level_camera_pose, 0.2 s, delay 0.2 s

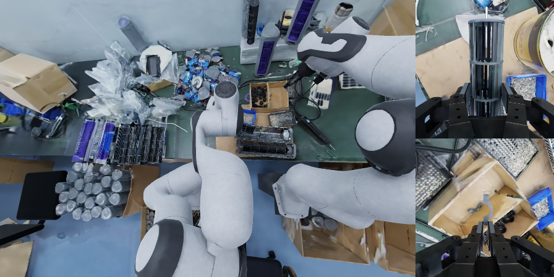R 279 769 451, -39 92 -4, -65 -31 -69, 6. L -24 773 272, -1 100 2, 37 -2 93, 39. Camera 939, -17 96 23, 98 17 0
R570692363461592496435469431006 L494693318499600502537498593039

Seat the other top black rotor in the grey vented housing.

R570692363461592496435469431000 L510696316500600499520501598000
